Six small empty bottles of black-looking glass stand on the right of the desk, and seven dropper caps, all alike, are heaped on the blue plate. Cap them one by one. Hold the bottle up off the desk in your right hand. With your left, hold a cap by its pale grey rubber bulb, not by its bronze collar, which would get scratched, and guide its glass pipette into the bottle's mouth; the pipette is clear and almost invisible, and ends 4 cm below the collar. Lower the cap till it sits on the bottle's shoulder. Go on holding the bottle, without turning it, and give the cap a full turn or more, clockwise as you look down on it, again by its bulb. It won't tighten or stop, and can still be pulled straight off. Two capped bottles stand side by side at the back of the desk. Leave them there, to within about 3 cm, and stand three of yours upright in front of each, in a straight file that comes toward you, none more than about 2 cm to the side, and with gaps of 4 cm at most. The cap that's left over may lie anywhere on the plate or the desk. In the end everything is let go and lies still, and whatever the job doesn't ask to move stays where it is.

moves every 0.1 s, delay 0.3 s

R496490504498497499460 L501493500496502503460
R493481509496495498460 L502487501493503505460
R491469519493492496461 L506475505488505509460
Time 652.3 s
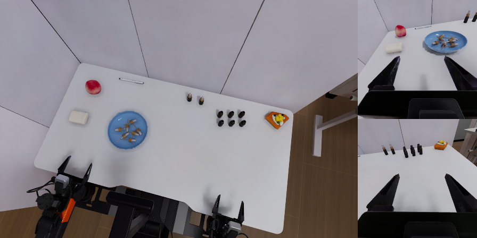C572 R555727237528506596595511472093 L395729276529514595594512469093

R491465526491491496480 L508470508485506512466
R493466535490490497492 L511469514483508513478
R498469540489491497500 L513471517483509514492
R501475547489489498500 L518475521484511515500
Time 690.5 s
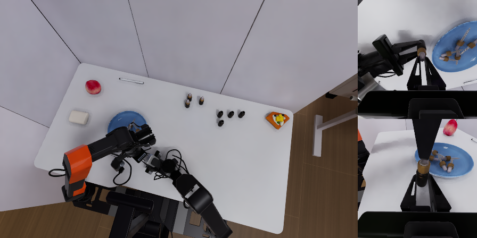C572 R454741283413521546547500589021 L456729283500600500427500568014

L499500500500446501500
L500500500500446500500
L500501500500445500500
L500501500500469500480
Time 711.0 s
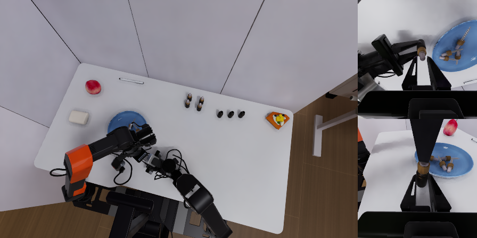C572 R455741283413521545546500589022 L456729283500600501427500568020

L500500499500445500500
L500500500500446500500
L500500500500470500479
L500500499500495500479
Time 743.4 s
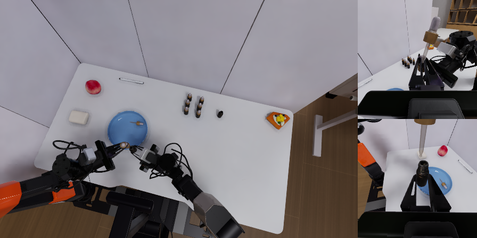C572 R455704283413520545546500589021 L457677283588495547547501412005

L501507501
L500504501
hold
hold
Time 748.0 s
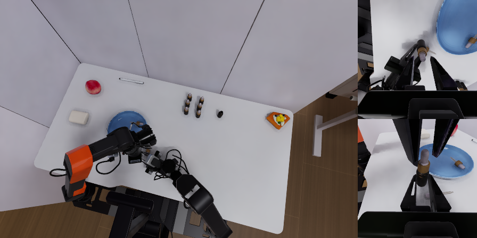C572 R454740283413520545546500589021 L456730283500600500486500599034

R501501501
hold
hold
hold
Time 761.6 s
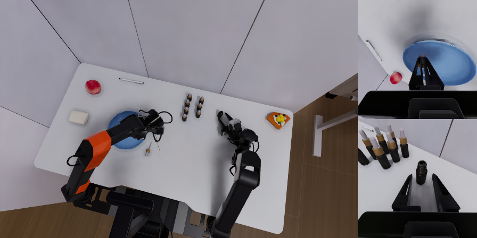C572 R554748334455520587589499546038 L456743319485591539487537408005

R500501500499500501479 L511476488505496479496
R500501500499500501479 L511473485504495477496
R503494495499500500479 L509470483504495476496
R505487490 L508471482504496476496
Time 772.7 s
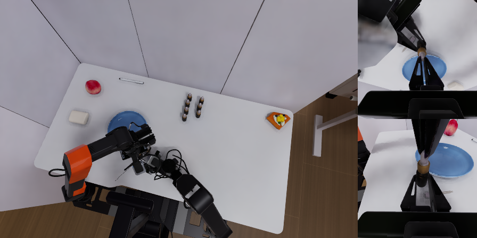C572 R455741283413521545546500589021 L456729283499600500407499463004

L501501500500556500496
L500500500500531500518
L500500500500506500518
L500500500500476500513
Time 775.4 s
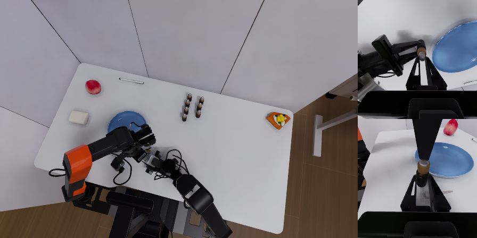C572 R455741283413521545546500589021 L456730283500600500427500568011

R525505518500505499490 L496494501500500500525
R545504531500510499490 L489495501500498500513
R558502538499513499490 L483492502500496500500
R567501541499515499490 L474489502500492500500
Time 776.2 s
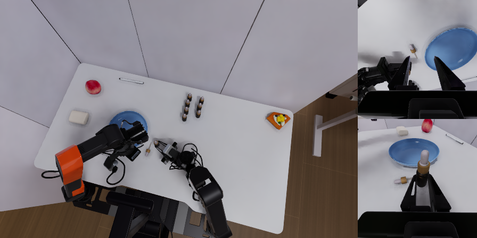C572 R474741296420520556557499582021 L450724284500600501423500564050

R574507536499515499490 L466498499500484500500
R565511539499514500490 L471499497500486500500
R556516540499512500490 L475500497500487500500
R535520531499507500490 L480501497500489499500
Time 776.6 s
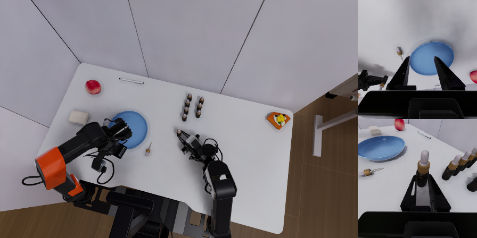C572 R504741311433520572573499569021 L435722284500600501411499545050

R519521522498504500490 L483501497500491499500
R507518512 L488501497499494500500
R502513506 L492500497499496500500
R502507502 L496500498
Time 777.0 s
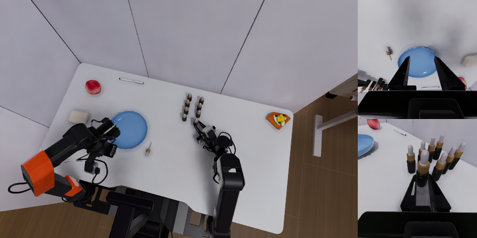C572 R521745324443519580581498559021 L426722284500600501405499530050

R501505501 L498500498
R501502501
R501502501
R501502501
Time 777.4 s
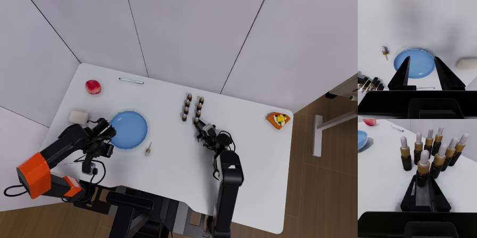C572 R522749326443520580581499559021 L423722283499600501403499526050

R501502501
hold
hold
hold
R501500500500500500520
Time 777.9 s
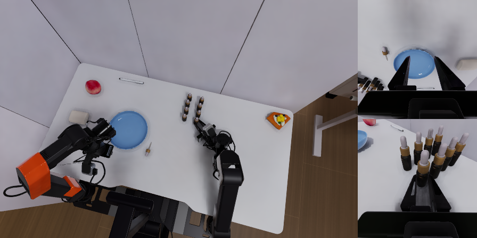C572 R522749326443520580581499558021 L423722283500600500403500526050

R500500500500500500520
R506497493500500500515
R512494485
R524484472498501498500
R533473462497501496500
R530465463497501497500
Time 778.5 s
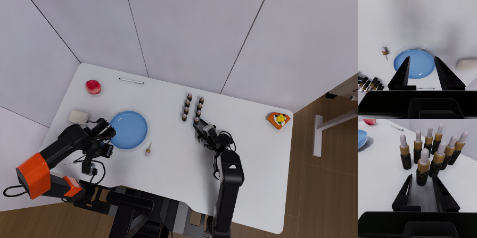C572 R523749325443520579581499559040 L423722283500600500403500525050

R525463468498502497500
R515471477
R509477484500501498500
R504489491
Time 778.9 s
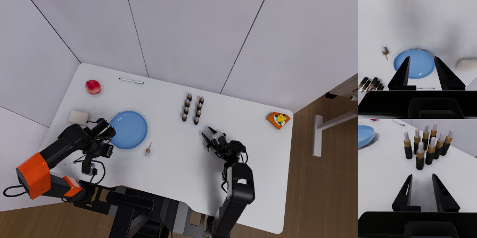C572 R533743312443528577581500559040 L423722283500600500403500525050

R501493496
R500496499
hold
hold
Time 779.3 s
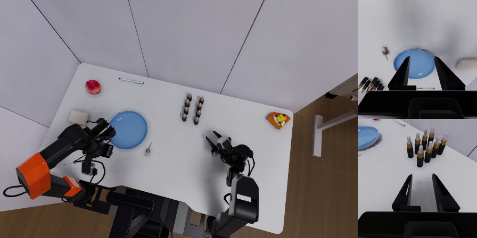C572 R537736306445531577581499558040 L423722283500600500403500525050

hold
hold
hold
hold
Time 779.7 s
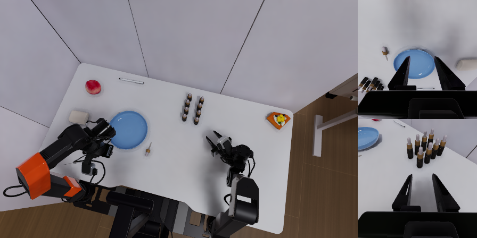C572 R537736306445530578581499558040 L423722283500600500403500525050

hold
hold
hold
hold
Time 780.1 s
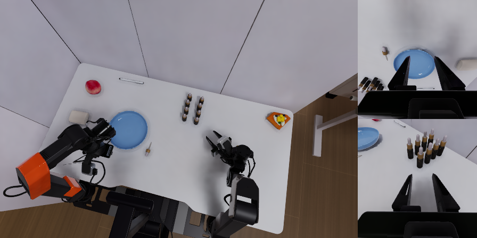C572 R537736306445530578581499558040 L423722283500600500403500525050

hold
hold
hold
hold
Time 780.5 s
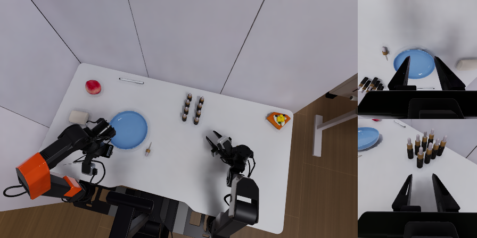C572 R537736306445530578581499558040 L423722283500600500403500525050

done
